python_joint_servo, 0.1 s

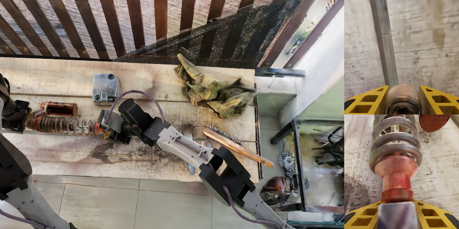R joints 50 154 126 -11 -27 -17, 371 259 24, 9 82 -56, 99 -15 -5, 24. L joints 29 134 113 -66 -7 -52, 398 561 34, -1 15 -99, 99 -13 -3, 31. Camera 69 18 904, 38 2 -92, 0 -100 -2
right.servo_j([0.880, 2.694, 2.198, -0.187, -0.465, -0.294])
right.gripper.move(0.024)
left.servo_j([0.510, 2.338, 1.977, -1.145, -0.129, -0.911])
left.gripper.move(0.031)

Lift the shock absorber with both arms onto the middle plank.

right.servo_j([0.862, 2.752, 2.319, -0.168, -0.433, -0.293])
right.gripper.move(0.000)
left.servo_j([0.508, 2.384, 2.101, -1.162, -0.101, -0.863])
left.gripper.move(0.000)
